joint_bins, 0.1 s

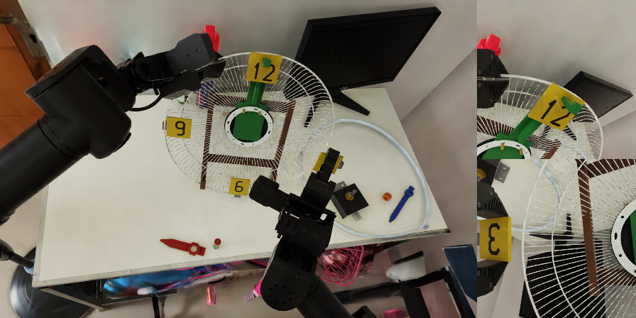R joints -2 -28 23 -126 116 60 82, 475 -379 220, 71 -57 -42, 39 -17 90, 54. L joints -83 19 -64 -83 26 45 -25, 661 -118 364, 62 -63 -47, -76 -32 -57, 3. Camera 158 -11 893, 44 -20 -87, -15 -98 14

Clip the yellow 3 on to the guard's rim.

126 128 129 130 128 127 128 31 128 128 128 128 128 128 128 0
